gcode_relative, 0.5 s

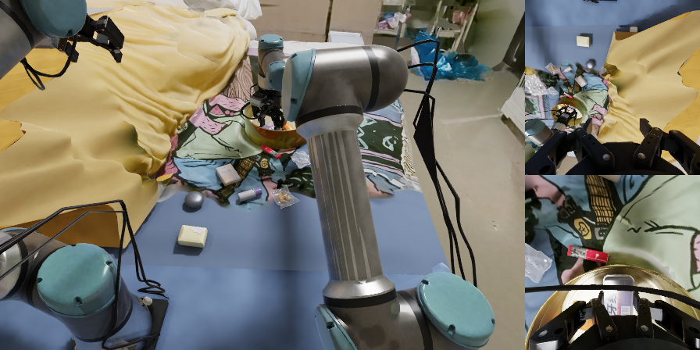R 722 35 19, 0 0 -100, 50 87 0, 54. L 372 368 423, 48 -1 -88, -2 100 -2, 88. Camera -288 -29 735, 73 6 -68, 9 -100 0

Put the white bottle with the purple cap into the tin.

T1 G91 G1 X0.0 Y0.0 Z10.1 A0.1 B-0.3 C0.0 S69.4
